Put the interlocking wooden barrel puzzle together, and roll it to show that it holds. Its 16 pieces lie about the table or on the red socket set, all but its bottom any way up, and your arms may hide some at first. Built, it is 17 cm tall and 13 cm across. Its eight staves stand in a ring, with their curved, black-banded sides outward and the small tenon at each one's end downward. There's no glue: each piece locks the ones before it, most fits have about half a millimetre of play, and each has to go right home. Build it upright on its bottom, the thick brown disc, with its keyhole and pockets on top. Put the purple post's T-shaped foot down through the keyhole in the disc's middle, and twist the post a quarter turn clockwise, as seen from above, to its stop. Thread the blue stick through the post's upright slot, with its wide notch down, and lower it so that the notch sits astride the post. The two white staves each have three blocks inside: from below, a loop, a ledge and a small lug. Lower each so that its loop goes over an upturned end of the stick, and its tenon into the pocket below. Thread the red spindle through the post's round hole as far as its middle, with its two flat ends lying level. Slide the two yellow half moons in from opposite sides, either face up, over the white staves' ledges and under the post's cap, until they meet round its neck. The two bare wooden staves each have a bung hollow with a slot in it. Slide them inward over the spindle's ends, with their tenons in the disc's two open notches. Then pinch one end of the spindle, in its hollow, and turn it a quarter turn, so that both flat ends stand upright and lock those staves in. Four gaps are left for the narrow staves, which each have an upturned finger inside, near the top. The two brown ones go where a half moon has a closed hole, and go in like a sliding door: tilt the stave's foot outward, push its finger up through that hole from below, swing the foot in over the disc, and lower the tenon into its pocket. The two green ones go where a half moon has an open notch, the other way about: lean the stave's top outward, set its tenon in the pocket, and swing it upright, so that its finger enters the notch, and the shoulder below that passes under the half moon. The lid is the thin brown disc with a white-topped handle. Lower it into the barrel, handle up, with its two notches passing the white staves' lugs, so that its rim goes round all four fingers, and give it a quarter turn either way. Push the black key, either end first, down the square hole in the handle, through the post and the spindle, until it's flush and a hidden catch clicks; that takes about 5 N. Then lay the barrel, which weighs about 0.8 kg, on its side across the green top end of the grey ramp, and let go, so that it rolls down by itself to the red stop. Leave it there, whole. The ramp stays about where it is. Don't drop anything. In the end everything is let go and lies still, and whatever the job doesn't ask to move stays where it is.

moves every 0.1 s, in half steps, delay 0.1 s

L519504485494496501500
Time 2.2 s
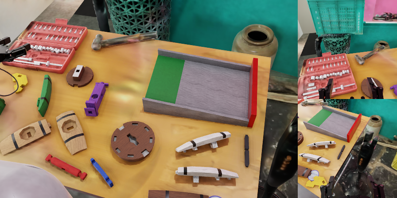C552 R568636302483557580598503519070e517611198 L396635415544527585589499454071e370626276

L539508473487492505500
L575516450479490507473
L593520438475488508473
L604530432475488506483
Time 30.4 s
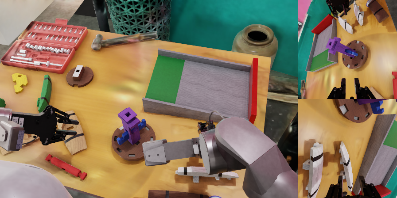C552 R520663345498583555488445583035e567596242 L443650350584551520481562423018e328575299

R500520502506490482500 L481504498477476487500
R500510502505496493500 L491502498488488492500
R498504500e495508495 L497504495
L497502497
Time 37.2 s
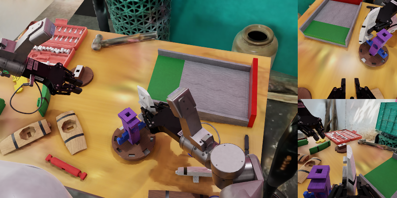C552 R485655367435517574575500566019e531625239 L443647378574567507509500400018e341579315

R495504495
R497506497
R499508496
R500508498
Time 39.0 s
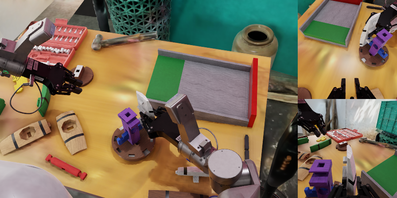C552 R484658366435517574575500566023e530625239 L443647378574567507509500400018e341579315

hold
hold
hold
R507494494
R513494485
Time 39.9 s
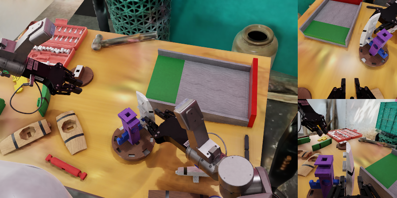C552 R489656360435517574575500566027e533623233 L443647378574567507509500400018e341579315

R548482448486512511500
R546472451470524523500
R540462450457536536507
R541458452449544546507
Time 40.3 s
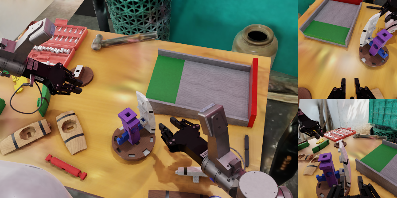C552 R499652351442521579582520554028e534618221 L443647378574567507509500400018e341579315

R538468451445546549500
R541480452445546549500e407498443
R541492454447548549500e382512469
R546500459447550549500
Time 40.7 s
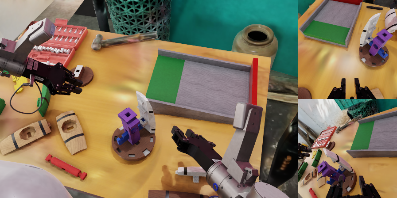C552 R507647342460538583577563508033e520617209 L443647378574567507509500400018e341579315

R544514459445548549500
R547518465447550549500
R546528469452552550500e392524588
R548544467446556553500e468518560
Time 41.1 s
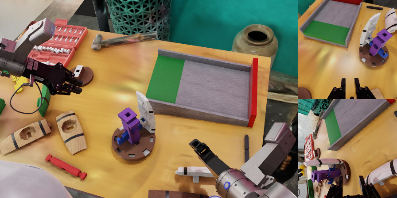C552 R516652333470559575546578458033e494622216 L443647378574567507509500400018e341579315

R543568455440552554500e520516533
R536582449437548557500e546516521
R525570456449536546500e555512508
R523544476470520523500
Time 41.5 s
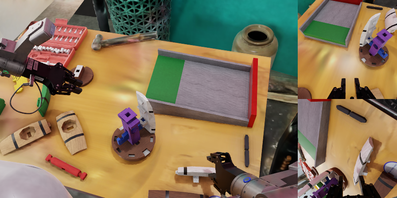C552 R524665325470575559497562421033e495625222 L443647378574567507509500400018e341579315

R512518491488508509500
R506504499e513500493
Re510498490
R501502496
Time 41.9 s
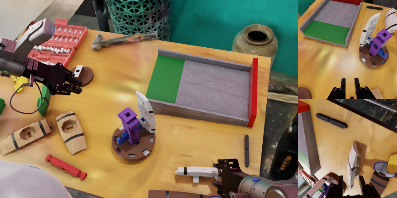C552 R525667324469576557492558419033e499626223 L443647378574567507509500400018e341579315

R499504496
R499504496
R499502496
R499502496
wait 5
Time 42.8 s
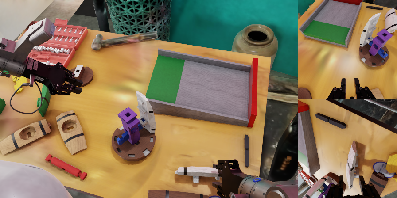C552 R525667324469576557492557418033e500625222 L443647378574567507509500400018e341579315

hold
R491520514
R482538529
R479532527e527500494
R488518519e543496480
R495518505
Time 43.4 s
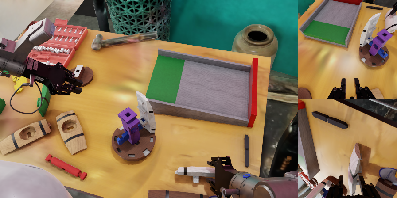C552 R523672328469576557491558419033e502626223 L443647378574567507509500400018e341579315

R493518506
R494516510e536494486
R494514512e549492483
R497516503
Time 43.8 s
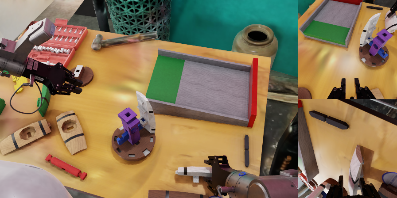C552 R521676331469576557492558419033e508625221 L443647378574567507509500400018e341579315

R497512503
R499506504500500500467e519496494
R501502504502500500467e519496494
R502502498500500498479
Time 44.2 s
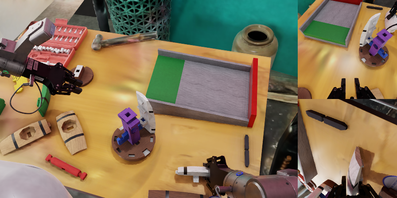C552 R521677331469576557492558419020e512624220 L443647378574567507509500400018e341579315

R500502498500500500482
R500500500500500500482
R500500500500500500482
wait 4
R500490500
R500478500
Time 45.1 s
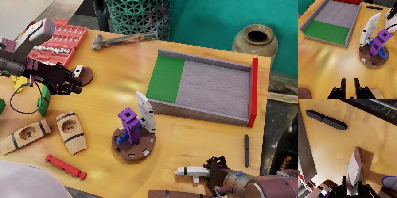C552 R521677331469576557492557418019e513624219 L443647378574567507509500400018e341579315

R500460502
R502450502e537490490
R491436506510492492490e544484478
R474432504516482482490
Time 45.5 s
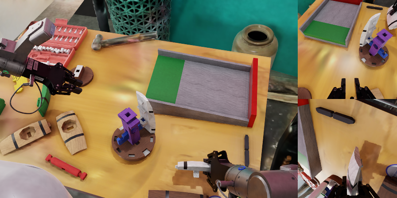C552 R520669331469576557493558419019e516623217 L443647378574567507509500400018e341579315

R441436509532464468490
R419444514545450455490e514472452
R404458509547446453490
R401464506547446453490
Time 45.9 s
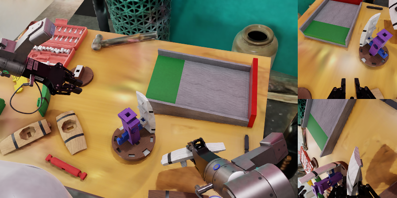C552 R509656335472567569531574440019e520619211 L443647378574567507509500400018e341579315

R399472506545446455490
R401478506545444455490
R403484507547444453490
R405490507547446453490
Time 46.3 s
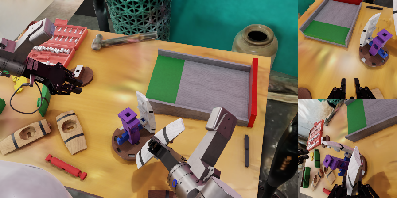C552 R490649337464551578572568488019e530614208 L443647378574567507509500400018e341579315

R404496511547446453490
R407500513547446453490
R409506514549446452490
R411512516549446452490e518520572
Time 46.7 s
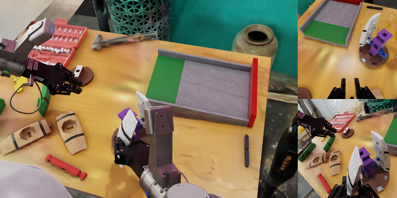C552 R470648339450539577586533539019e541613217 L443647378574567507509500400018e341579315

R434516517537458463490e505520560
R459514519525472476490
R490516521513488487490
R511516520503498497490
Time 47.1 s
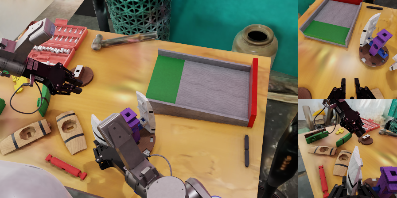C552 R459652342439534571576501565019e543616228 L443647378574567507509500400018e341579315

R516514517
R514510515
R508504510
R503498505
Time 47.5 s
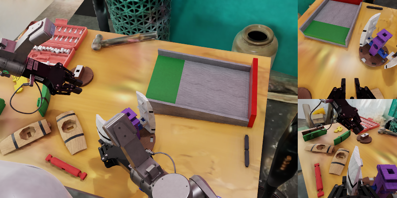C552 R461655344438535571575500566019e544617230 L443647378574567507509500400018e341579315

R501496504
R501496504
R501496504
R501496504
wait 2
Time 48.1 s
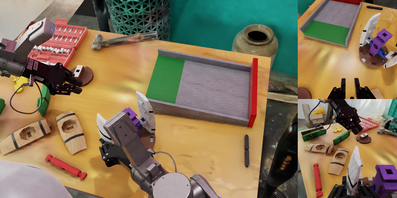C552 R461655345438534571576500566019e544617230 L443647378574567507509500400018e341579315

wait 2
R502500502
R505500505
R505502503
R507502505
R507502505500502500490
R507502505
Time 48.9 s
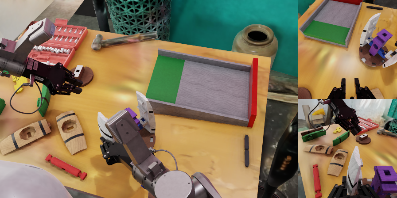C552 R462654346438534571576500565019e544617231 L443647378574567507509500400018e341579315

R507504503
R507504505
R510504506
R508504507
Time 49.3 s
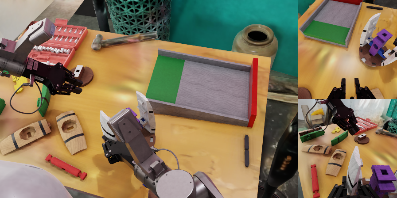C552 R463654347439534571576501565019e544617231 L443647378574567507509500400018e341579315

R507506503
R504510499
R502512500
R502510498
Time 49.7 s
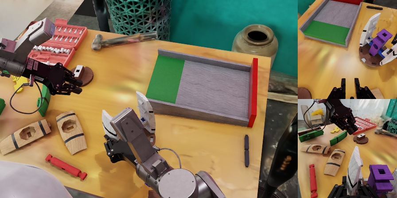C552 R464655347439534572576500565019e544617231 L443647378574567507509500400018e341579315

R502506498
R500508498500498498490
R500510498
R502508498
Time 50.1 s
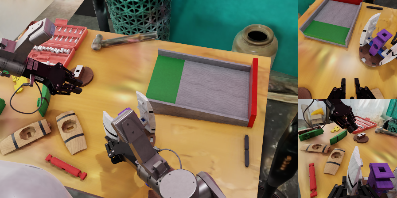C552 R464656347439534571576500565019e544617231 L443647378574567507509500400018e341579315

R502510498
R500512498
R500512500
R500508500
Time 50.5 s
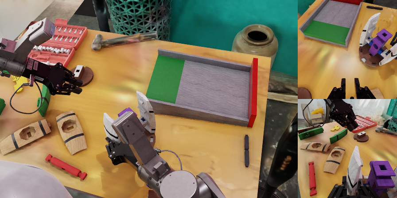C552 R464658347439534571576500565019e544617232 L443647378574567507509500400018e341579315

R500504500
R500504498
R500504498
R500504498
R500504498
R500504498
hold
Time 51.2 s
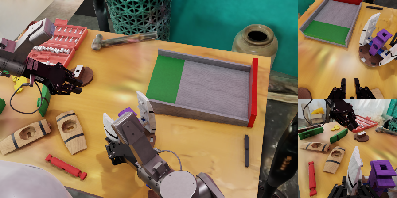C552 R464658347439534571576500565019e544617232 L443647378574567507509500400018e341579315

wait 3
R500502500500500500514
R500500500500500500509
R500500500500500500507
hold
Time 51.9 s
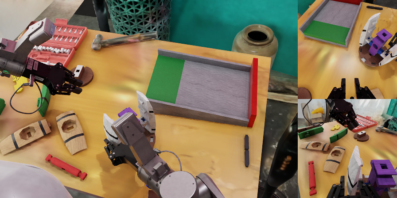C552 R464659347439534571576500565027e544617232 L443647378574567507509500400018e341579315

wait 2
R507496492
R515492484
R524486472
R531484464
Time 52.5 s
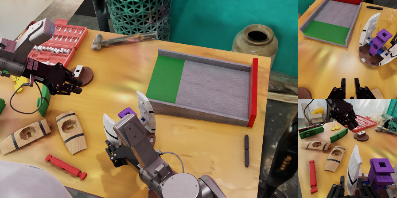C552 R466657345439534571576500565027e546615230 L443647378574567507509500400018e341579315

R537480455
R542478450
R512494442499488496500
R479510435496478493500
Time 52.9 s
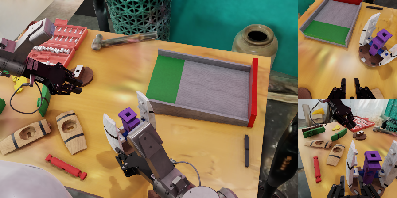C552 R472653337438534570575499566027e552609224 L443647378574567507509500400018e341579315

R434544451492468492507
R403572470488462490507e456556543
R406570501490470492505e442568554
R416558517492478493500
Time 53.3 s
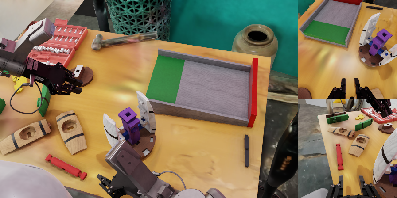C552 R458664327426543552557500582033e550611228 L443647378574567507509500400018e341579315

R436544516494484491500
R454530516498488490500
R477512509501492494500
R493502504
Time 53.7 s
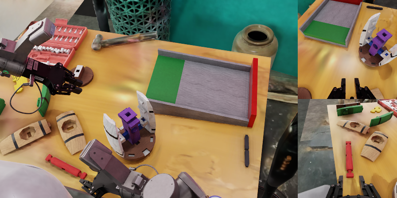C552 R447673329424550542548499588033e542619237 L443647378574567507509500400018e341579315

hold
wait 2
R482514510
R464528520500500502500
R465522518
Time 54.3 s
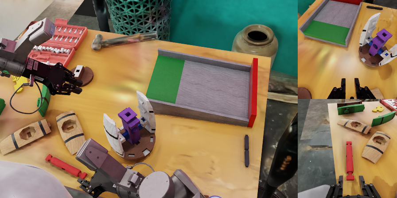C552 R444675331424550541547499588033e540620239 L443647378574567507509500400018e341579315

R478512513
R486508511
R486506509
R488508509
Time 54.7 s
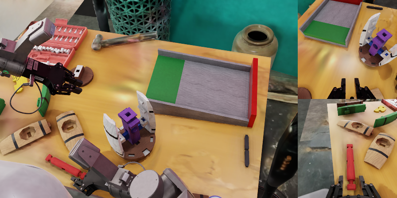C552 R439678333423549541547499588033e535623243 L443647378574567507509500400018e341579315

R486506509
R490506508
R491504506
R495502503500500500466
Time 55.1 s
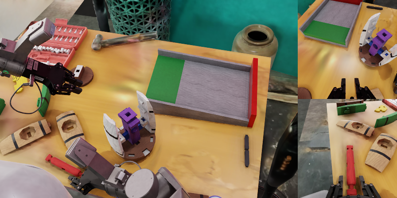C552 R437679335423549541547499588033e533624244 L443647378574567507509500400018e341579315

R497498503500500500466
R500498502500500500479
R500500500500500500482
R500500500500500500482
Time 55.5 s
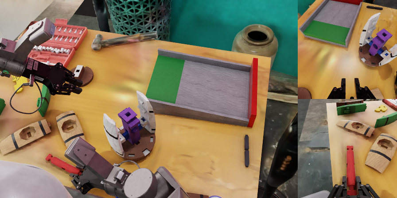C552 R437680335423549541547499588019e533624245 L443647378574567507509500400018e341579315

R500498500500500500482
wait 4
R498488500
R498478500
R500460500
R502450500
R522444489501502504490
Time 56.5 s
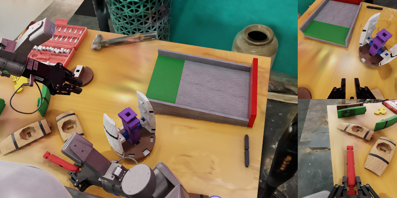C552 R436674335424550541547499588019e535623244 L443647378574567507509500400018e341579315

R542446476499504504490
R583468459497506503490
R611480448497508505490
R632496448498508500490e570432417
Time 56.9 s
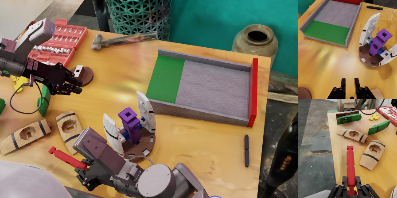C552 R448664330423547543550501587019e544617236 L443647378574567507509500400018e341579315

R635496452500506498490e563426424
R636496455499508496490
R636496457498510492490
R630494487498522492490
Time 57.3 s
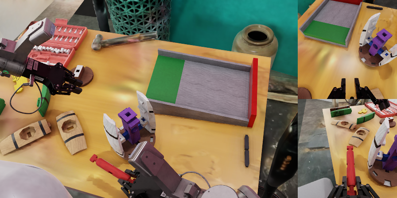C552 R479662321427548549556500583019e558601222 L443647378574567507509500400018e341579315

R625492519499536494490
R581496539498536498490e492492471
R540504551496530501490e469534482
R502498545500518502490
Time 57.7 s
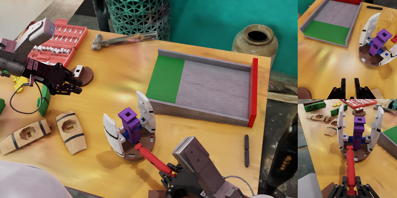C552 R496661326440551562572500569019e562593217 L443647378574567507509500400018e341579315

R487494536
R484496522
R487498517
R494500510
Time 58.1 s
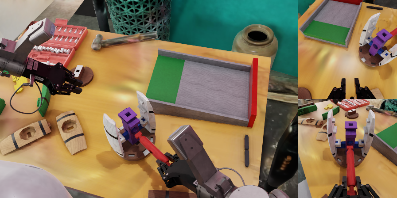C552 R494661332443550566576500565019e558599218 L443647378574567507509500400018e341579315

R499500504
hold
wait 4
R498500502
R495500505
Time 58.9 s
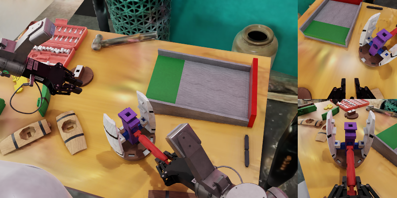C552 R494661333444550566576500565019e557600218 L443647378574567507509500400018e341579315

R495502507
R497500505
R497500505
R495500505
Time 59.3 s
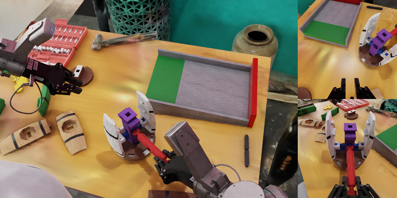C552 R493661335444550566576500565019e557601219 L443647378574567507509500400018e341579315

R495500505
R495500505
R495500505
R495500507
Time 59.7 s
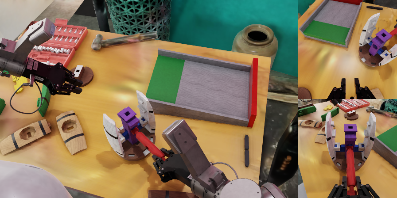C552 R492661336444550566576500565019e556602220 L443647378574567507509500400018e341579315

R493500508
R495500505
R495500505
R495502505
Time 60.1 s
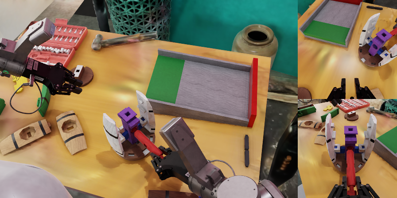C552 R491661337444550566576500565019e555603221 L443647378574567507509500400018e341579315

R493500508
R495500507
R495500505
R495500505
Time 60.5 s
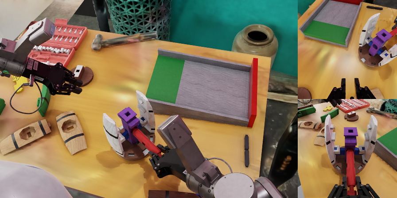C552 R490661338444550566576500565019e555605222 L443647378574567507509500400018e341579315

R493500508
R495500507
R495500505
R495500505
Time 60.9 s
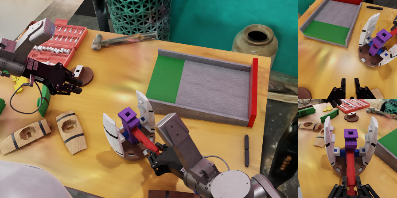C552 R489661339444550566576500565019e554606223 L443647378574567507509500400018e341579315

R493500508
R495502507
R497502503
hold
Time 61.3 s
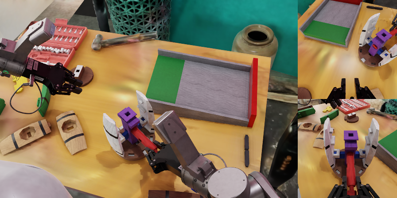C552 R488661341443550566576500565019e553607224 L443647378574567507509500400018e341579315

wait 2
R493500508500500502490
R489500515
R492500510
R492500510
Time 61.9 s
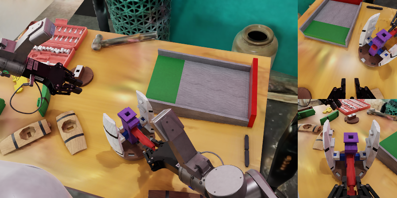C552 R486661342443549566576500565019e552609225 L443647378574567507509500400018e341579315

R490500512
R490500512
R490500512502498500490
R492500510
